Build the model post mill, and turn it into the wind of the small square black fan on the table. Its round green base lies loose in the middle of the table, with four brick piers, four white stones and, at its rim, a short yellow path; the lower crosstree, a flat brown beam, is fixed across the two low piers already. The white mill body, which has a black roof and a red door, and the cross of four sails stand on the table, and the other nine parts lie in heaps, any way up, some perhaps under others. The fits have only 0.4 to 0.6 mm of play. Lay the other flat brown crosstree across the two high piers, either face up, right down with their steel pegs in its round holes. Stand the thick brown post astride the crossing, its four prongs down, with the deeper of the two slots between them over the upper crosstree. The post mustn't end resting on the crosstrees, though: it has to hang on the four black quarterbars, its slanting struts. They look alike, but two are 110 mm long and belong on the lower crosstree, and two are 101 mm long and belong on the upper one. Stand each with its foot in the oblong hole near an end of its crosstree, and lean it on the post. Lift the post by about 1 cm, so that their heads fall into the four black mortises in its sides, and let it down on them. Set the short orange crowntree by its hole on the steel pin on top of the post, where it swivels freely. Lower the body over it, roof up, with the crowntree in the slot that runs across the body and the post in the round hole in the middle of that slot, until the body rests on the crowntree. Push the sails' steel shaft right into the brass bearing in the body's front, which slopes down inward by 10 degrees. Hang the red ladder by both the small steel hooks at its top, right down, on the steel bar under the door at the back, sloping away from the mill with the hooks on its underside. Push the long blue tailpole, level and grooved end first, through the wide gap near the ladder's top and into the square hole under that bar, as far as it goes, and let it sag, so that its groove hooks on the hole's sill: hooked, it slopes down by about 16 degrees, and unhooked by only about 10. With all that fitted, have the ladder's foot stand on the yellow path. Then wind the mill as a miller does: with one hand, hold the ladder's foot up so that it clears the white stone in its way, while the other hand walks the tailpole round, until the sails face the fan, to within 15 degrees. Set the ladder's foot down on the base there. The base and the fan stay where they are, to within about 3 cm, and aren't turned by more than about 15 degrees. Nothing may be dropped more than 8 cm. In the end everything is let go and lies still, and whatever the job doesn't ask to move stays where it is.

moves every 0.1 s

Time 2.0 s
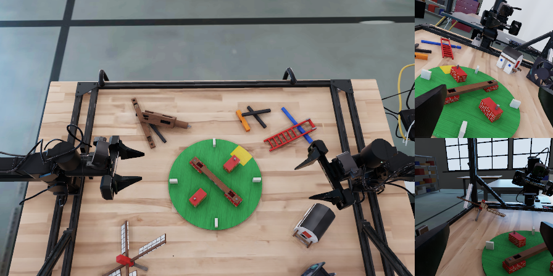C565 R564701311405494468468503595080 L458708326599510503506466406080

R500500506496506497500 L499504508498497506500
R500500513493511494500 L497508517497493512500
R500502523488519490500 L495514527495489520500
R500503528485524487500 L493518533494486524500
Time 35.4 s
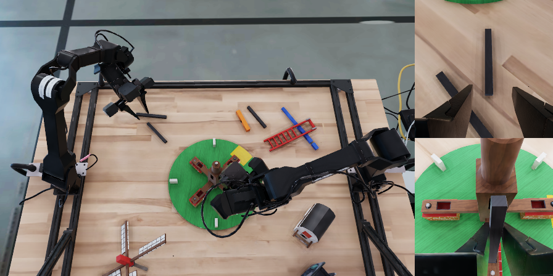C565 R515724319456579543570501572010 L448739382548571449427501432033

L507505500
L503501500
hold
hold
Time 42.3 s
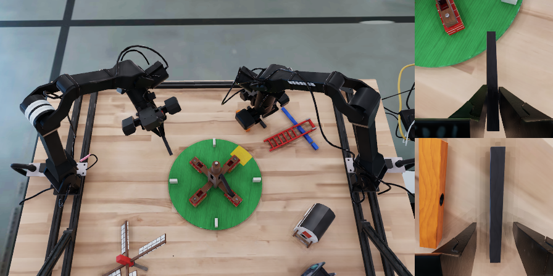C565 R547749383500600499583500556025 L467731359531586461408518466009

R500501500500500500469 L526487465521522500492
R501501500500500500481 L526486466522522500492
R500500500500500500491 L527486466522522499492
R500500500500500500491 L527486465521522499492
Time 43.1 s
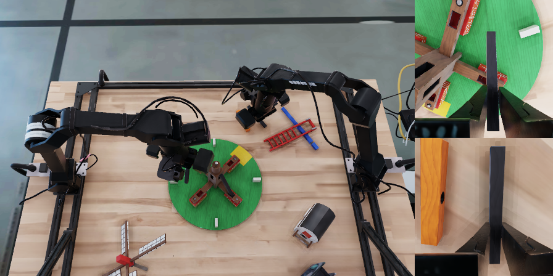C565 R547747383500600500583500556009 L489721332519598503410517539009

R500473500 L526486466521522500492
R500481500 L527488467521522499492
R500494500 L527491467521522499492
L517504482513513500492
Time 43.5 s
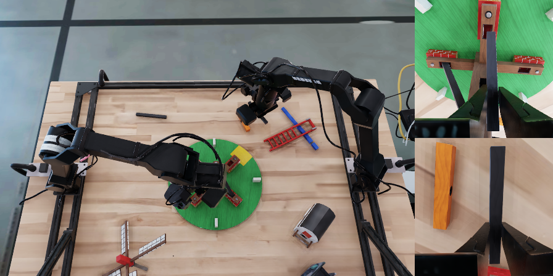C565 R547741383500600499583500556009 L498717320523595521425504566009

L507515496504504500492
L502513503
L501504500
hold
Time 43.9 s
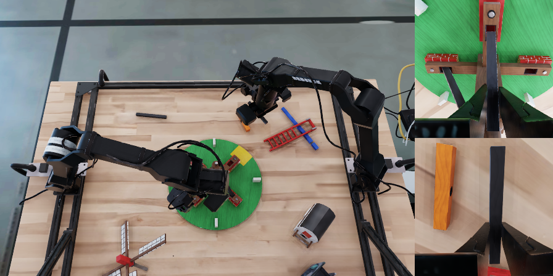C565 R547742383500600500583500556009 L500721319524594524427501569009

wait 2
R501490495501496502491
R501480491502493505491 L500501499
R502473480505485512491 L500502500
R503471471507479517491 L499503500500500501492
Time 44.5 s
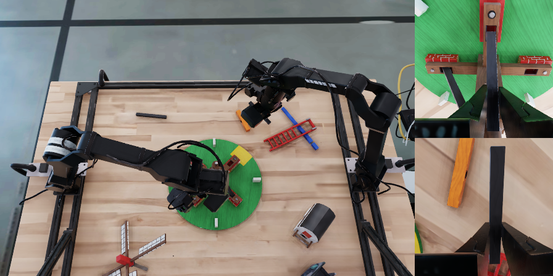C565 R548733377489599503574506567009 L500721319524594524427501569009

R503471467508476520491 L499503500
R503471467508476520491 L500503500
R503471466508476519491 L501502500499500501492
R503470466508476519491 L500503500
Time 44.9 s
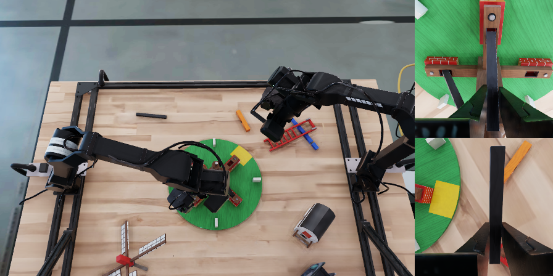C565 R549721364460592505544515589009 L500722319522595523427500569009

R504470466508476520491 L500503500
R504470466508476520491 L501502501
R504470466508476519491 L501502501
R504470465508476519491 L501502500499500501492
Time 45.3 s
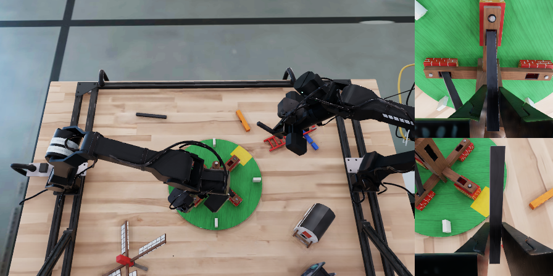C565 R550711352439579497513513598009 L500723319522595523427500568009

R504470466508476520491 L501503500
R504470466507476520491 L502503501498500502492
R503477474505482514491 L501503501
R503486483504488509491 L501503500498500502492
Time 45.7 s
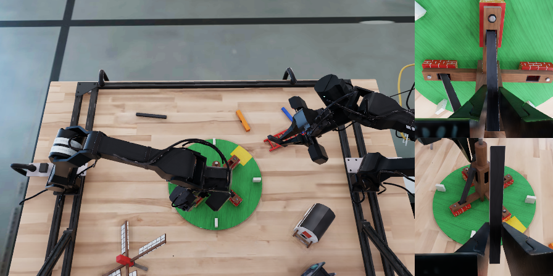C565 R552699339423561481478503598009 L501724320520596521427500568009

R501494492502495504491 L501504500498500502492
R501498498 L501503501498500502492
hold
hold
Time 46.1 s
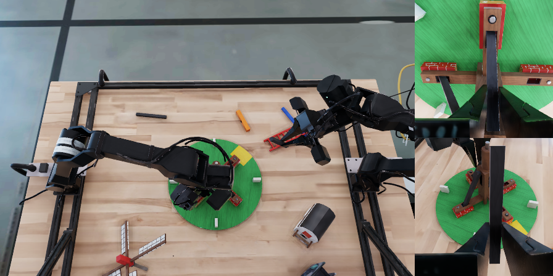C565 R552698338422560480475501597009 L501725320518597518427500568009

hold
hold
R488508499499494501491 L500500500500500500516
R477516499499489502491 L500500500500501500516
R463527498498482503491 L500500500500500500514
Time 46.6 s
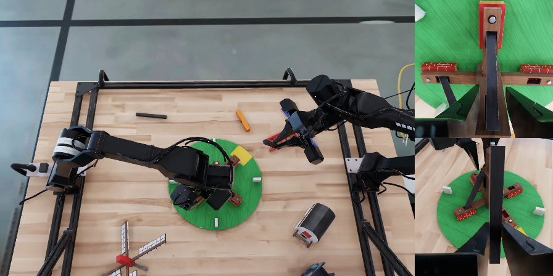C565 R546702338424558471466502594009 L501725320518597518427500569023

R454534498498478505491
R451536498497476507491
R451535498496477508491
R453536498496480509491 L498487498
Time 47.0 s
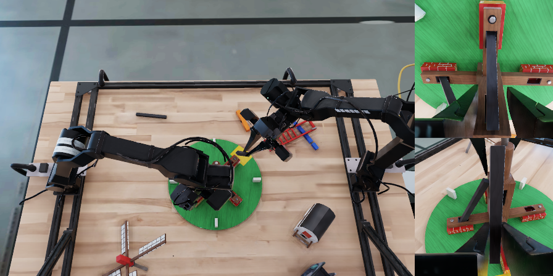C565 R527717337432549445438502578009 L501725320518597518427501568024

R454537499496481509491 L495474496
R472531499497489505491 L487475510499489500500
R489524499499496502491 L481483526497477501500
R500514499 L477493537497470501500
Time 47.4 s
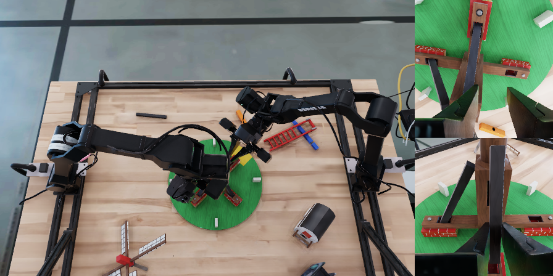C565 R517729336437543435428500570009 L495716325513597520415501553024

R500505500 L477497539497469501500
L477501539497468500500
L477502540497468500500
L476504539498468501500
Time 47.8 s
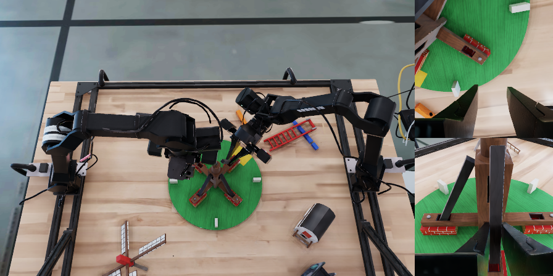C565 R517729336437543435428501570009 L486717341503598521401501511024

L476505538498468501500
L476506538498468501506
L477507537499468500506
L477508536499469500506
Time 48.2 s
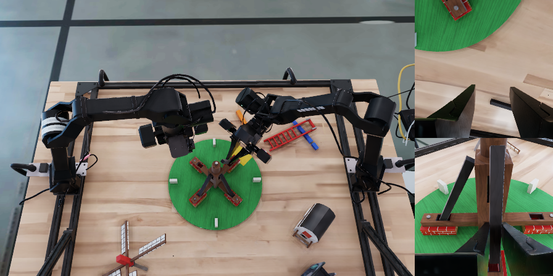C565 R517729336437543435428500570009 L476719356493598519406500467029

L478510536499469500500
L478511536500468501500
L478513535500468501500
L479515534500468501500
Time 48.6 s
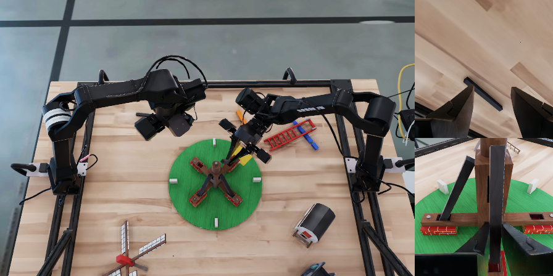C565 R517729336437543435428500570009 L467724370485598514429499429031

L480516533500469501500
L481517531501469501500
L482517530501468501500
L482519530501468502500
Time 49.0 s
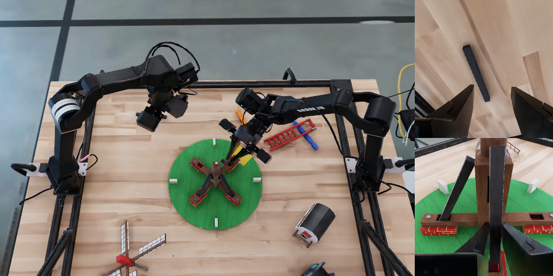C565 R517729336437543435428500570009 L459731382478597508466500406031

L483520530501468502500
L488520518501480501500
L492519507500492500500
L497512501
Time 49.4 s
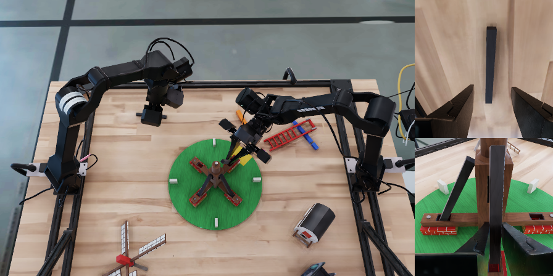C565 R517729336437543435428500570009 L455738388475597503489501401031

L499504501
hold
hold
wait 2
R500501500 L497512500
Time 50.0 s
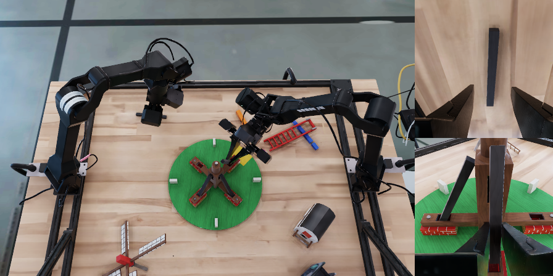C565 R517729336437543435428500570009 L454739389475597503490500401031

R501502500500500501491 L494524500
R501503500 L493526500
R501504501 L494521501
R501503500500500499491 L496514501
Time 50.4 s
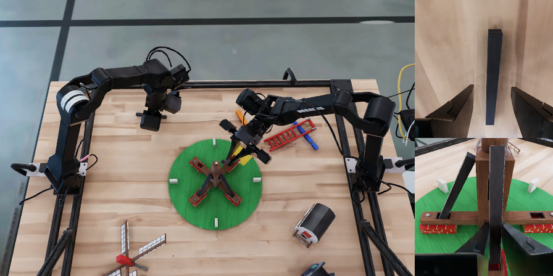C565 R518730336437543435428500570009 L452747389476597503490500401031

R501503500 L498509500
R500502500 L499504500500499501469
R499502501501501499491 L499501500500499501469
R499502500 L500500500500500500481
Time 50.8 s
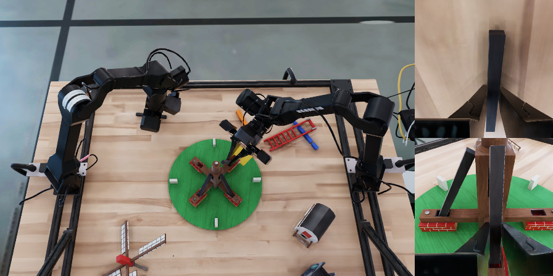C565 R518731336437544436428500570009 L452750389475597503490500400009

R500502500 L500500500500500500492
R500502500 L500500500501500500492
R500502500501500499491 L499500500500500500492
R499502500 L500496500
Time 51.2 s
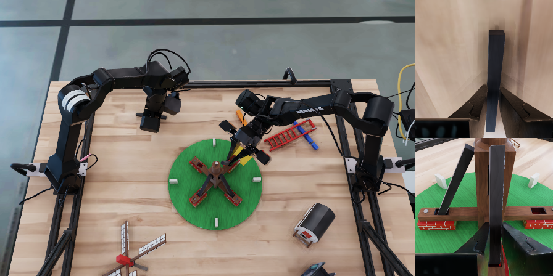C565 R518732336437545436429500570009 L452749389475597503490500401009

R499503500502500498491 L500491500
R500503500 L501481500
R500503500502500498491 L500473500
R499503500502500498491 L500481500
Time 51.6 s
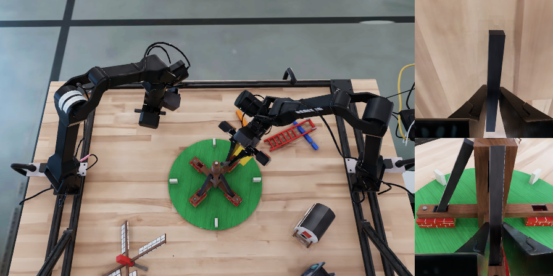C565 R517733336439548437429500570009 L452742389475597502490500400009

R499503500502500498491 L500493500
hold
hold
hold
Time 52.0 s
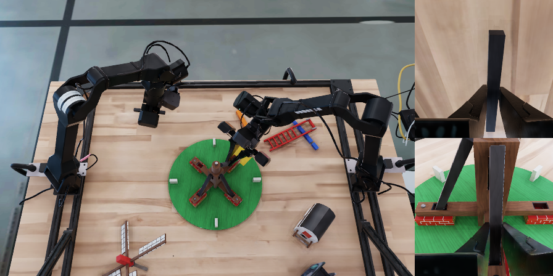C565 R517733336439550438428500570009 L452741389474597502490500400009

hold
R500500500500500500515 L505493494499502497492
R500500500500500500515 L510485489497504494492
R500500500500500500513 L522484474493508485492
L532486462490512479492
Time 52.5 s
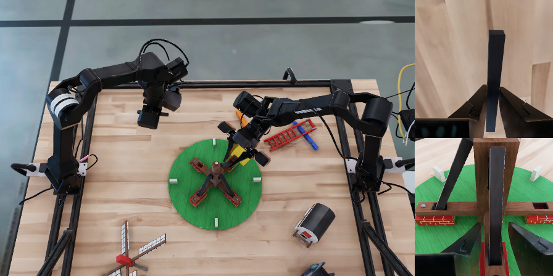C565 R517733336439550438428500570023 L456737384484599499485497401009

L538487457488514476492
L538486457488515475492
R509494509 L537486458488514475492
R517487517 L536487457488514476492
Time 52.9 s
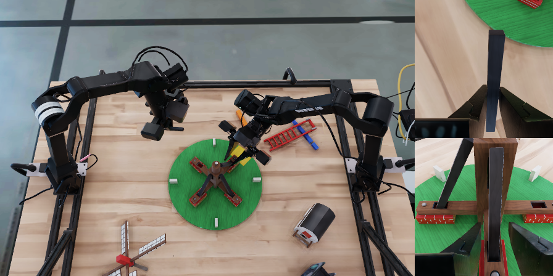C565 R519732338439550438428500570023 L473731365521596480462489408009

R518488522499512497500 L536487457488514476492
R515494520498522493500 L537486456488515475492
R510501518497529490500 L537485457489514475492
R509504516497530490500 L536486457488514476492
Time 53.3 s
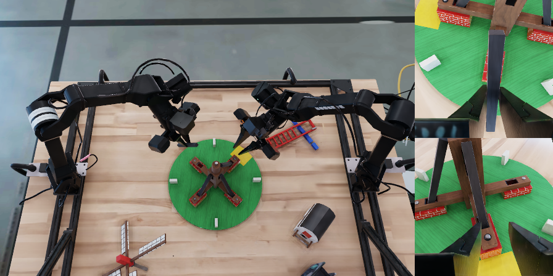C565 R524730345430554453448506585023 L487727350543582462444492418009

R508505515497530491500 L535488458488514476492
R508504515497530491500 L534491458489514477492
R509505515498530490508 L521504474494508486492
R509504516498530490508 L508515490497502495492
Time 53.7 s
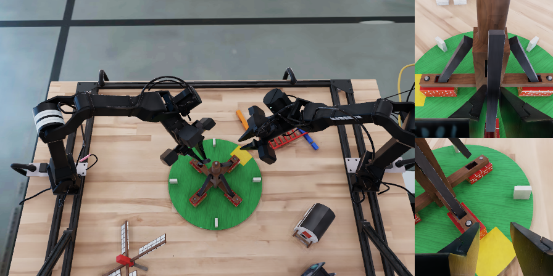C565 R528731352425565487494513599028 L500725335557560444430500429009

R509504516497530491508 L501513500
R509504515497530491500 L500505500
R510505514497530490500
R510504515497530490500
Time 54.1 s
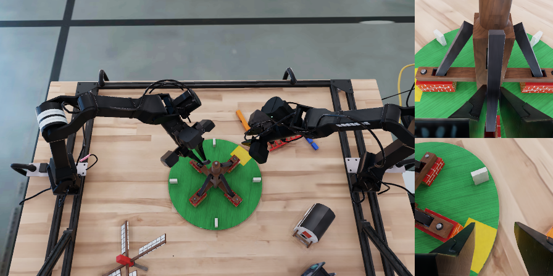C565 R531733358435574515536514592034 L500728335557560444431499428009

R510504516498530491500
R510505515498530490500
R510504515497530490500
R510504515497530491500
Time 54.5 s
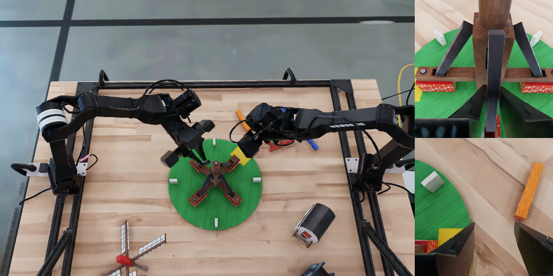C565 R535734364456583535572508569034 L500728335557560444431499428009

R510504515498530491500
R510504514498530490500
R505508512499519493500
R501514510499509497500
